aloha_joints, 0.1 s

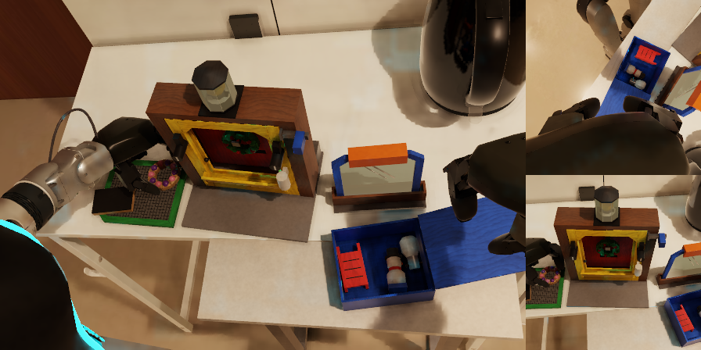R joints -53 -102 69 12 14 -40 13, 252 -266 188, -25 25 -94, 74 67 -2, 30, tips -30 64 127, -27 101 122, -56 44 54. L joints -48 45 -65 50 -1 -16 0, 355 176 21, -14 -32 -94, 92 -40 -1, 47, tips 8 57 132, 6 112 136, 43 41 59. Camera 22 -196 708, 44 27 -86, 21 -96 -20
[-0.829, 0.781, -1.142, 0.877, -0.009, -0.286, 0.002, 0.47, 0.008, 0.057, 0.132, 0.006, 0.112, 0.136, 0.043, 0.041, 0.059, -0.924, -1.781, 1.202, 0.212, 0.238, -0.700, 0.222, 0.31, -0.030, 0.064, 0.127, -0.027, 0.101, 0.122, -0.056, 0.044, 0.054]

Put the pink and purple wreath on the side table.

[-0.822, 0.787, -1.145, 0.869, -0.008, -0.281, 0.002, 0.00, 0.008, 0.057, 0.132, 0.006, 0.112, 0.136, 0.043, 0.041, 0.059, -0.924, -1.781, 1.202, 0.212, 0.238, -0.700, 0.222, 0.30, -0.030, 0.064, 0.127, -0.027, 0.100, 0.122, -0.056, 0.044, 0.054]
